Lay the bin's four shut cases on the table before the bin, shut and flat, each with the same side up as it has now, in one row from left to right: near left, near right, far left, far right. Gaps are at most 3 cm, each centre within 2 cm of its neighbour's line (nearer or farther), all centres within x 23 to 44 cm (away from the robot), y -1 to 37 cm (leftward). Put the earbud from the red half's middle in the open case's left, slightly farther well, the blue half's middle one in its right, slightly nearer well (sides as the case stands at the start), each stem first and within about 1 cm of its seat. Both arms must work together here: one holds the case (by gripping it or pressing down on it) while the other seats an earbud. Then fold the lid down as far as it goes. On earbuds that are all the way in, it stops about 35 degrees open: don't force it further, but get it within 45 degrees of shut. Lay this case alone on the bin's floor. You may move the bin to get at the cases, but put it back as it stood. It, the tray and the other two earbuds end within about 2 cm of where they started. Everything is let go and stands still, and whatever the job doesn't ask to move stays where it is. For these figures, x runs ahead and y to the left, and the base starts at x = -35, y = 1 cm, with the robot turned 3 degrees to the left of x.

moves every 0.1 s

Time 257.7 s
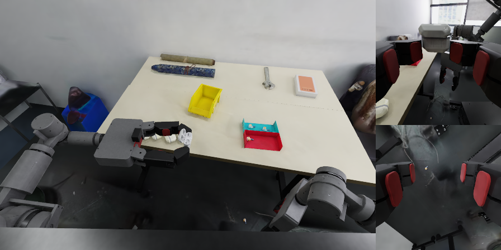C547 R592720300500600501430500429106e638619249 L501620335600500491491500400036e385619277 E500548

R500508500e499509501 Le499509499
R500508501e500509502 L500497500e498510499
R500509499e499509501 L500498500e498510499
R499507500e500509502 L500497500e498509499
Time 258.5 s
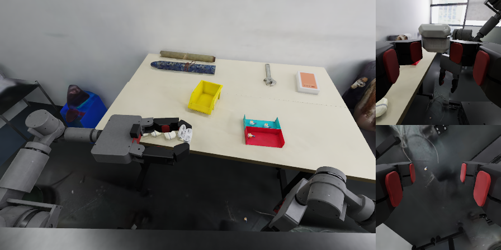C548 R590724304500600501431500428106e635623253 L498618338600500492492499400036e382622279 E500548

R500508500e499509501 L500498500e498509499
R499508500e499509502 L500497500e498509500
R500509499e500509501 Le499509500
R500507501e500508502 L500497500e499509500
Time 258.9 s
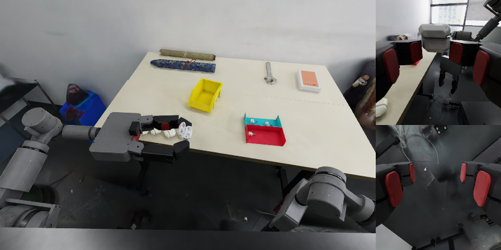C547 R592719306500600501430500428106e638618255 L501610340600500492492499400036e385617281 E500548

R501508500e499509501 Le498508500
R500508500e500509501 L500497500e498508500
R500509500e500509501 L500498500e499509500
R500508500e500509502 L500497499e499509500
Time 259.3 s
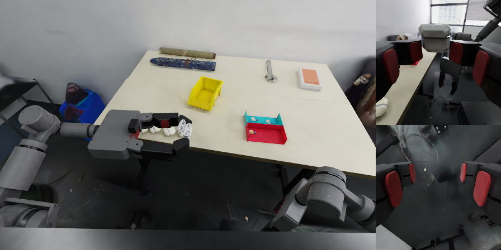C548 R588725302500600501432500427106e634625252 L496614336600500493493499400036e380623275 E500548

R501508499e500509501 L500498499e498508500
R500507500e500508502 L500497500e498508501
R500509500e499509502 L500498500e499508501
R499508501e499509502 L500497500e499508501
